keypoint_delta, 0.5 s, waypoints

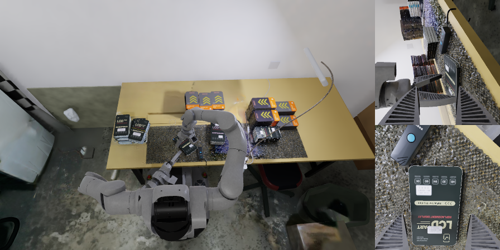R -8 1345 690, -9 99 10, -78 -1 -63, 119. L -47 1292 555, 51 24 82, -27 96 -11, 73. Camera 1379, 1 85 53, 100 -1 0

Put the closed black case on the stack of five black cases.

R500515501496499498503500503 L500500500499504499501496501
